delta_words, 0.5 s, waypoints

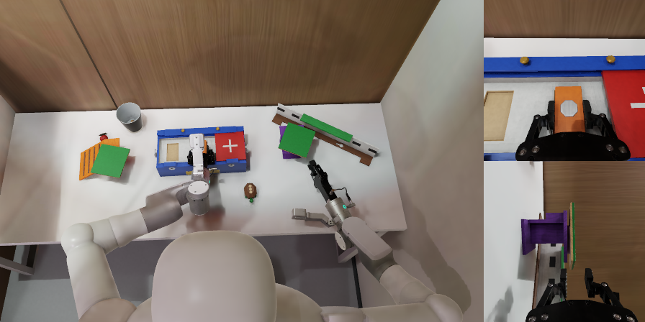R 248 1137 522, -40 0 92, 0 -100 0, 24. L -125 1153 589, -6 50 87, 100 0 7, 36. Camera 1228, 1 90 43, 100 -1 0

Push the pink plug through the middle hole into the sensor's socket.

R right 0 ccw 1 close 1 L down 1 near 1 tipaway 0 open 16
